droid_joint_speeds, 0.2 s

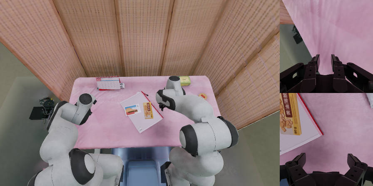R joints -39 -1 47 -138 1 126 -45, 427 -190 168, -21 -3 -98, 13 -99 0, 85. L joints -1 -26 29 -159 52 146 -33, 373 456 224, 18 37 -91, -42 -81 -41, 26. Camera -92 34 1256, 52 0 -85, 2 -100 1

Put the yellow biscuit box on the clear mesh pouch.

[-0.02, 0.00, 0.02, 0.00, 0.00, 0.00, 0.00, 0.00, 0.00, 0.00, 0.00, 0.00, 0.00, 0.00, 0.00, 0.70]
